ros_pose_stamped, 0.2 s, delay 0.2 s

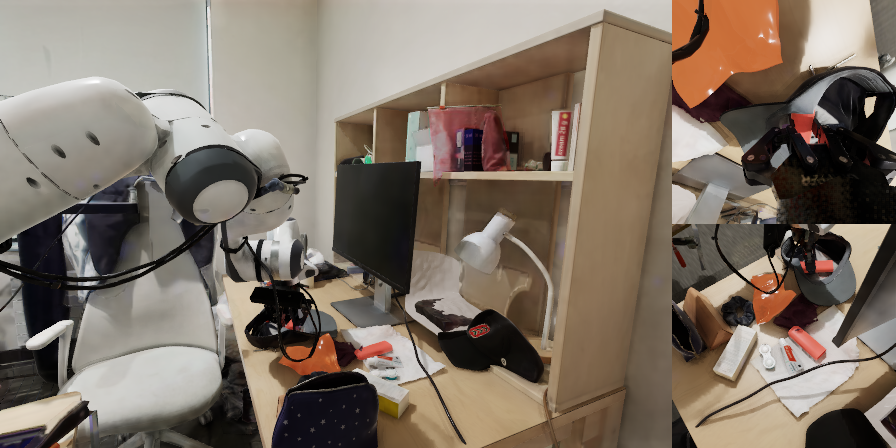R 613 336 22, 13 15 -98, -69 72 2, 34. Camera 226 -487 469, 55 83 -14, 84 -55 2
pose: {position: {x: 0.6133, y: 0.3361, z: 0.0217}, orientation: {x: -0.370, y: 0.924, z: 0.045, w: 0.087}}
gripper: {position: 0.0342}

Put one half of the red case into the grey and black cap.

pose: {position: {x: 0.6254, y: 0.3396, z: 0.0218}, orientation: {x: -0.378, y: 0.920, z: 0.046, w: 0.096}}
gripper: {position: 0.0000}
